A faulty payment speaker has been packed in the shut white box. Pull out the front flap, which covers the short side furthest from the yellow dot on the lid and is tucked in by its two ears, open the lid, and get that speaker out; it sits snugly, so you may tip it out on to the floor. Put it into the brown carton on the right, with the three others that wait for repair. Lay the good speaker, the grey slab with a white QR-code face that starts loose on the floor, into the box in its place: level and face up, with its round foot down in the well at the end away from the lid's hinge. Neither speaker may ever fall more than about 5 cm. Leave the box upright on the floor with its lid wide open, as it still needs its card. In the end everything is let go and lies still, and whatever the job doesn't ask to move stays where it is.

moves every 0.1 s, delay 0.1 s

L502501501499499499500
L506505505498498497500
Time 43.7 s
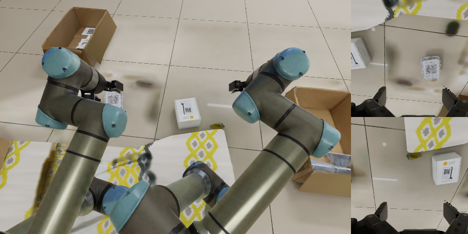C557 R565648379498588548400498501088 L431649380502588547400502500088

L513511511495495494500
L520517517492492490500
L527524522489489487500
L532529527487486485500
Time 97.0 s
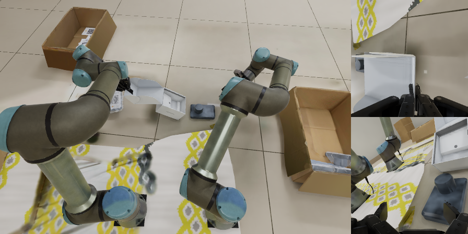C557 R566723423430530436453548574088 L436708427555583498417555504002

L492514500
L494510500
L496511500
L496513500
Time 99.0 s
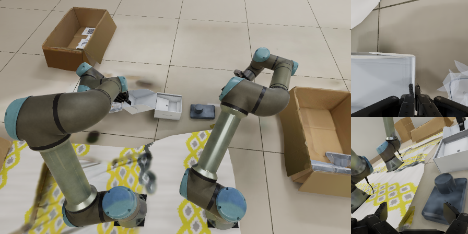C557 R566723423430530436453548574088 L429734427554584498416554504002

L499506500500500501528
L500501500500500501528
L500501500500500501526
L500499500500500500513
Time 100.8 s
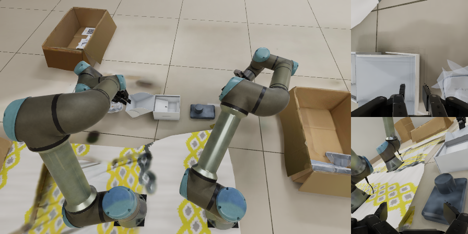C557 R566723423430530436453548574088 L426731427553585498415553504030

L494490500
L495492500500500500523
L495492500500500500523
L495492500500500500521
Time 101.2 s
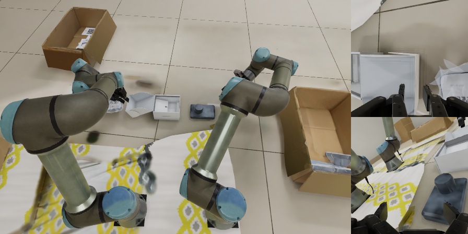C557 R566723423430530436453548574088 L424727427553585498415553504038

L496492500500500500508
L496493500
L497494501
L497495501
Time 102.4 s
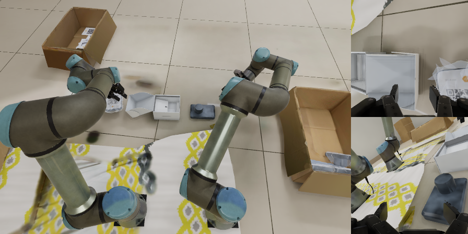C557 R566723423430530436453548574088 L421722427553585498415553504053

L499497500
L499498500
L498498500
L498498500
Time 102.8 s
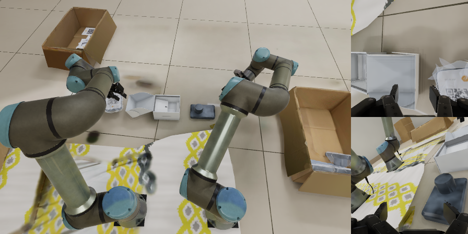C557 R566723423430530436453548574088 L420721427553585498415553504053

L498497500
L499498500
L499498500
L499498500
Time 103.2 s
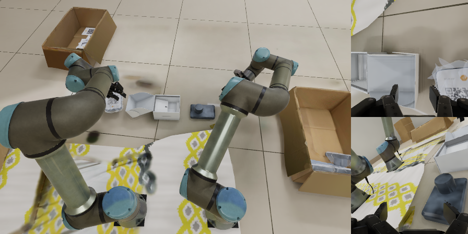C557 R566723423430530436453548574088 L420720427553585498415553504053

hold
hold
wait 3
R499501500503499501500
R497502500507497502500
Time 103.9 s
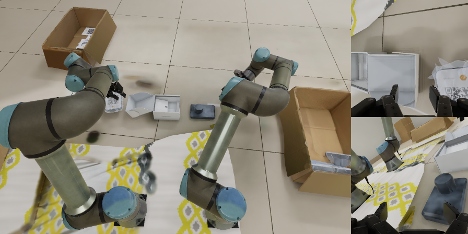C557 R566723423430530436453547574088 L420719427553585498415553504053

R495504500511494503500
R492505500514492504500
R491506500516490505500
R490506500519488506500
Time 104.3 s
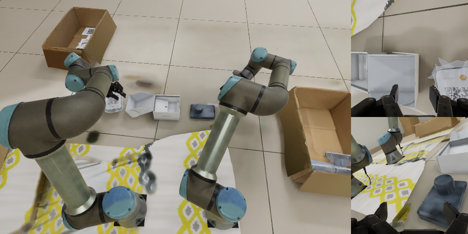C557 R564725423433537435445535576088 L420719427553585498415553504053

R489507500521486506500
R487508500524484507500
R486508500525482508500
R486508501526479509500
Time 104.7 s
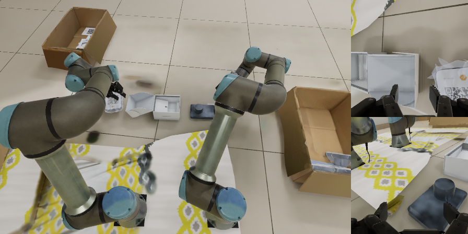C557 R560728423441549436430509571088 L420719427553585498415553504053

R486508501526477509500
R485508501527475509500
R484507501528473509500
R484505502528471509500
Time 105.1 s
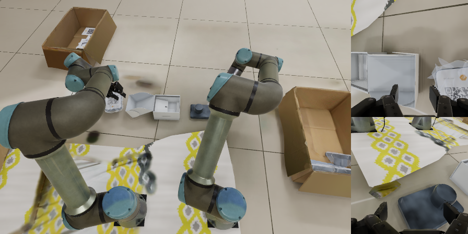C557 R555731423453564440413479546088 L420719427553585498415553504053

R484504502527469509500
R484503502526468509500
R483503501525467508500
R483501501525467507500
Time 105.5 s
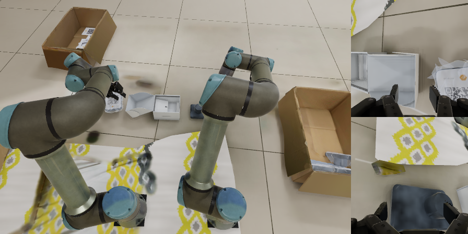C557 R550732424467579449408461499088 L420719427553585498415553504053

R483500501524466505500
R484498501522466504500
R484497500521466503500
R484496500519466503500
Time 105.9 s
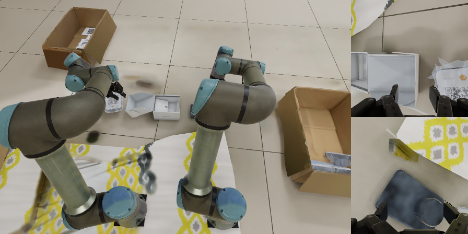C557 R544732424480591463422463450088 L420719427553585498415553504053

R484495499518467502500
R485494499517469500500
R486493498516471499500
R487493498514473499500
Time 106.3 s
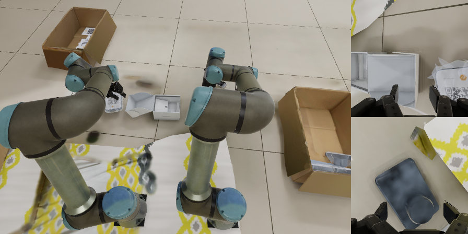C557 R538730424490597479450477416088 L420719427553585498415553504053

R488493497512474499500
R489494497511477498500
R490494497509480497500
R492494498508484497500
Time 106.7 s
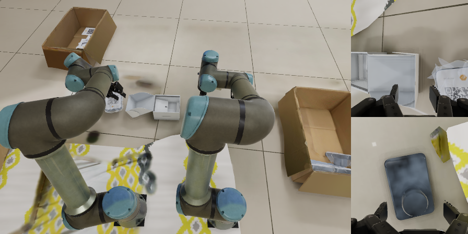C557 R534728423497600492479492403088 L420719427553585498415553504053

R494495498506487498500
R495497498504490499500
R497498499502494499500
R498499499501497500500
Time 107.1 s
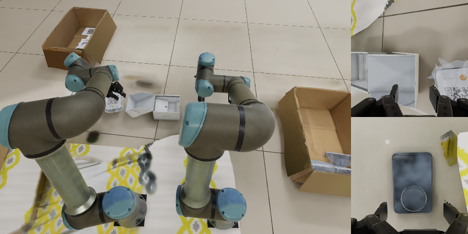C557 R532726423500600499494499400088 L420719427553585498415553504053

hold
hold
hold
hold
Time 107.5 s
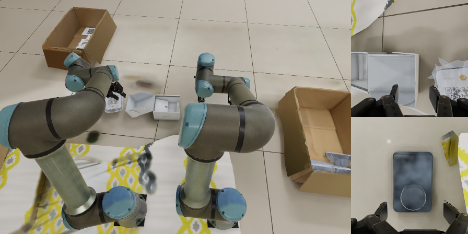C557 R532726422500600500496500400088 L420719427553585498415553504053

R500506500
R500512500
R501517500500501500500
R501518499
R501518499
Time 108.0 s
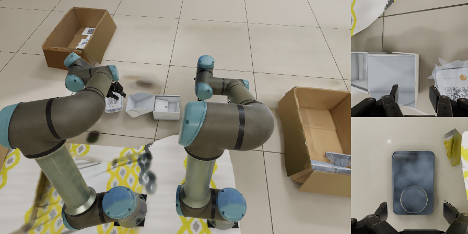C557 R532730422500600500496500400088 L420719427553585498415553504053

R500517499
R500516500
R500515500500501500500
R501514499
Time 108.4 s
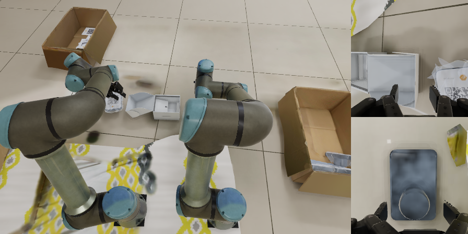C557 R532736422500600500495500400088 L420719427553585498415553504053

R501512499
R501511499
R500510500
R500508499
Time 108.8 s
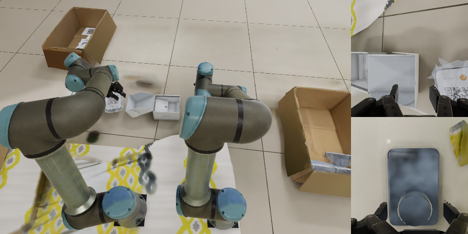C557 R532739422500600501494501400088 L420719427553585498415553504053

R500505500499501500460
R500503499499501500460
R500501500500501500460
R500501500500500500460
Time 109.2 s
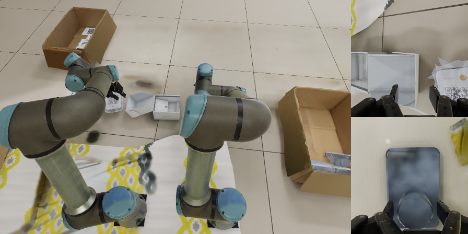C557 R532741422500600500494500400063 L420719427553585498415553504053

R500500500500500500460
R500500500500500500460
R500500500500500500460
hold
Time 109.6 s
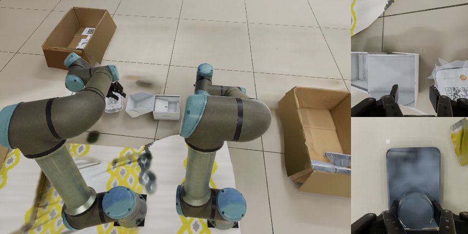C557 R532741422500600500493500400055 L420719427553585498415553504053

hold
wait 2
R500494500
R500488500
R500483500
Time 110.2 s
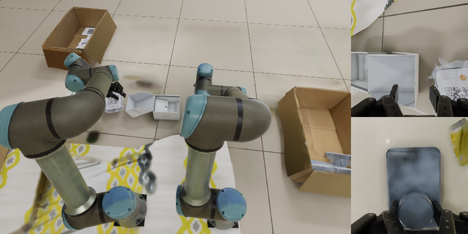C557 R532741422500600500493500400055 L420719427553585498415553504053

R500482501
R500487501
R500493501
hold
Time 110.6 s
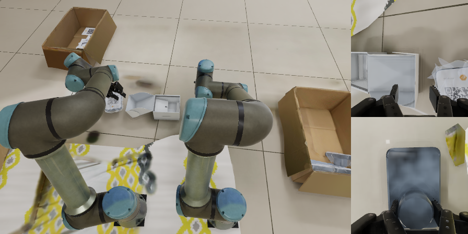C557 R532735422500600500494500400055 L420719427553585498415553504053

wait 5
R509493504500503500490
R535476512500512500490
R571450518500524500490
R603427517500534500490
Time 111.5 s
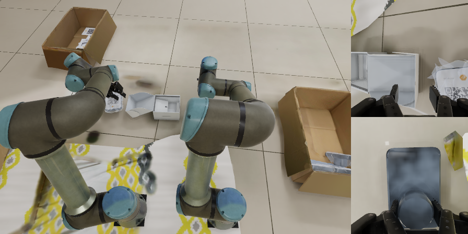C557 R540730424500600500485500401055 L420719427553585498415553504053

R620411506500540500490
R623406491500541500490
R612410477501539500490
R589425471501532500490
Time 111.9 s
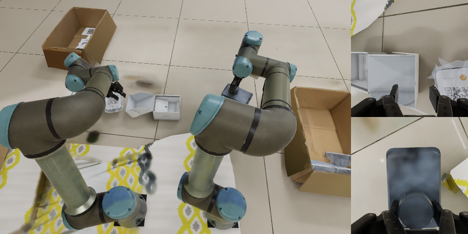C557 R576702427500600500445500416055 L420719427553585498415553504053

R556451476500521500490
R524478488500509500490
R506495497
hold
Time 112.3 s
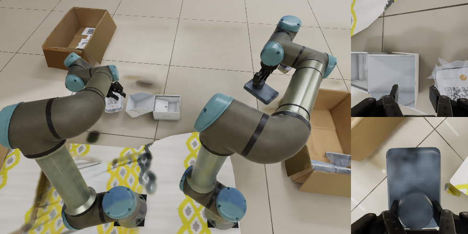C557 R601682418500600501423500437055 L420719427553585498415553504053

hold
hold
R510499501499503500490
R537496503499510500490
R577491504500520500490
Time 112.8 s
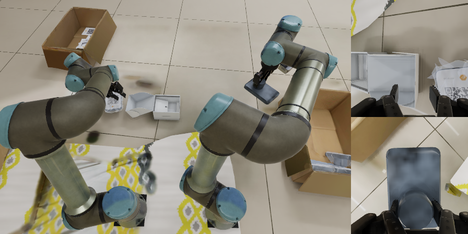C557 R603681419500600501421500438055 L420719427553585498415553504053

R613489499500528500490
R637489488500534500490
R647493473499537501490
R645496458500537501490
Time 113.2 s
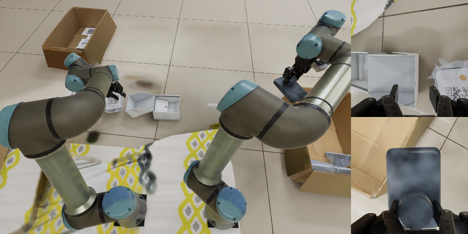C557 R644677417500600501405501470055 L420719427553585498415553504053

R629500450500533500490
R601502452500527500490
R564503466499517500490
R528502484499508501490
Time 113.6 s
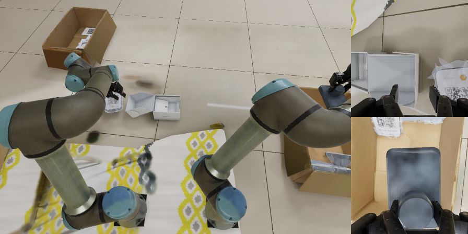C557 R687676400500600500400500509055 L420719427553585498415553504053

R507502496
hold
hold
hold
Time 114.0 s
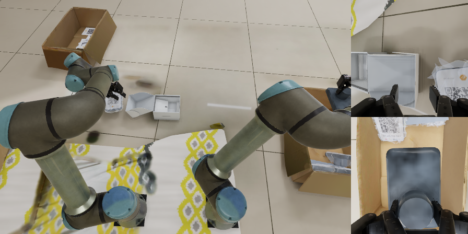C557 R692677398500600500401500513055 L420719427553585498415553504053

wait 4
R502508501
R506530503
R509560505
R509586505
R505601503
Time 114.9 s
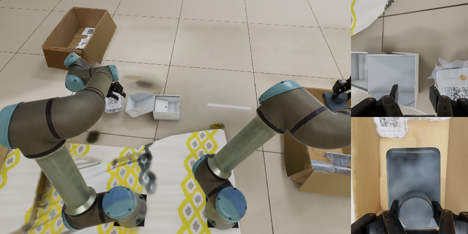C557 R694691399500600500401500513055 L420719427553585498415553504053

R499604499
R492597496
R489578494
R490551495
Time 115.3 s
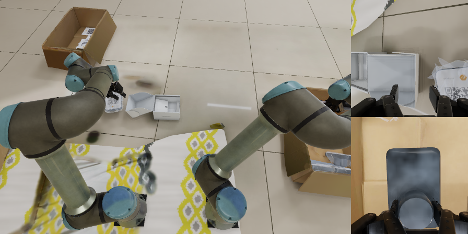C557 R694726399500600500401500513055 L420719427553585498415553504053

R495522497
R498506499
hold
hold
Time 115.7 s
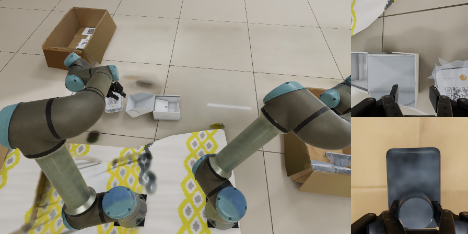C557 R692735398500600500401500513055 L420719427553585498415553504053

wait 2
R500500500500500500533
R500500500500500500533
R500500500500500500533
R500500500500500500525
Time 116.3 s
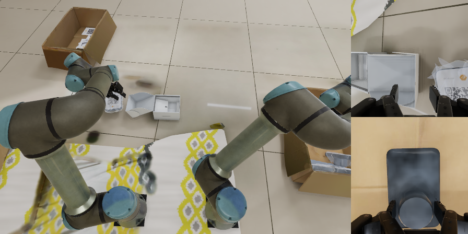C557 R692736398500600500401500513069 L420719427553585498415553504053

R500500500500500500513
hold
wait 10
R502489501
R506461504
